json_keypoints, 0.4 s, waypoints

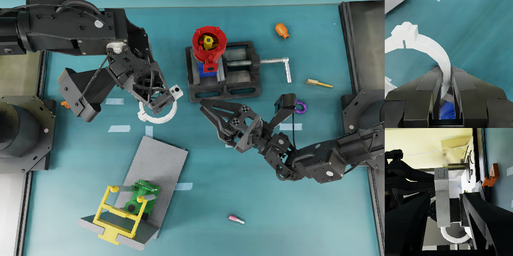R 24 -18 156, 60 80 -3, -4 -1 -100, 31. L 55 102 167, 0 0 -100, 80 60 0, 7. Camera -142 2 673, 23 2 -97, -1 -100 -2
{"right": {"points": [-48.4, -113.5, 160.3, 24.8, -17.3, 181.9, 22.5, -17.8, 130.6]}, "left": {"points": [55.1, 101.7, 286.5, 65.7, 110.2, 166.5, 44.0, 93.8, 166.5]}}

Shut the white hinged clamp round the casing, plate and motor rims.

{"right": {"points": [-46.2, -99.6, 163.3, 26.4, -3.7, 187.6, 25.3, -3.6, 136.0]}, "left": {"points": [54.4, 102.5, 287.3, 62.6, 108.3, 167.3, 46.7, 96.1, 167.3]}}
